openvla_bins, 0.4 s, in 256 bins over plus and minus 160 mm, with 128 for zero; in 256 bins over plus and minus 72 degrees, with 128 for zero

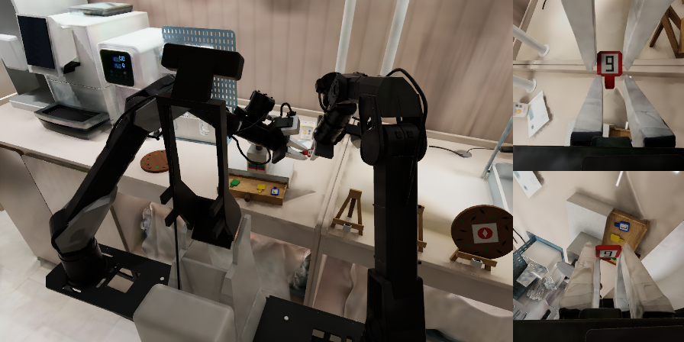R 157 -52 862, -17 43 89, -13 88 -45, 25. L 128 -52 867, 86 34 37, -14 88 -45, 24. Camera 652, 0 -81 -59

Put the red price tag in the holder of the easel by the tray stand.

128 127 127 129 128 128 50 120 125 125 128 128 128 63
